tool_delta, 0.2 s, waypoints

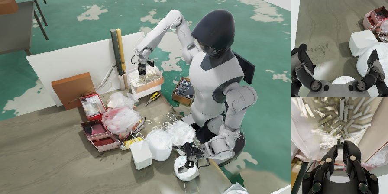R -54 974 1115, -12 99 -7, 57 1 -82, 11. L 137 891 357, -95 30 -12, -12 0 99, 121. Camera 1186, -1 74 67, 100 2 0

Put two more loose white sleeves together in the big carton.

R513484523499500501493
